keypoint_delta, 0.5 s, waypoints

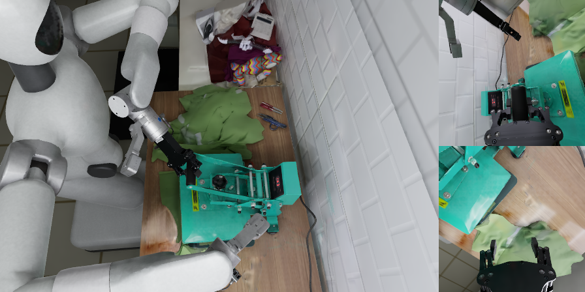R 16 801 64, 10 99 11, 72 0 -69, 65. L -73 724 286, 60 57 -56, -69 72 -1, 29. Camera 1054, 0 89 46, 100 0 0

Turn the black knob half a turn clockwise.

R500500502496500502502501495 L586414510512490499504494501
